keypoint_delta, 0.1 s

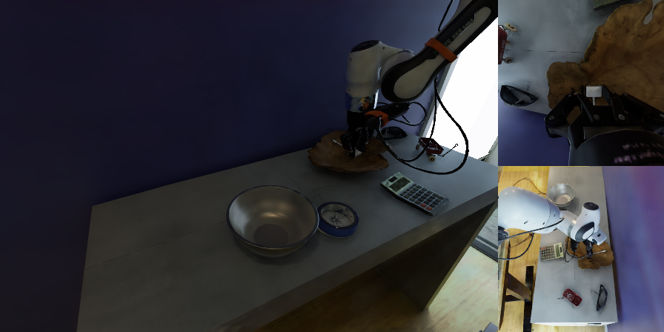R 368 406 740, 19 98 9, -86 21 -47, 46. Camera 436, -1 53 85, 100 2 0

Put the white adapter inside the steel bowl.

R498502501499500508492501504
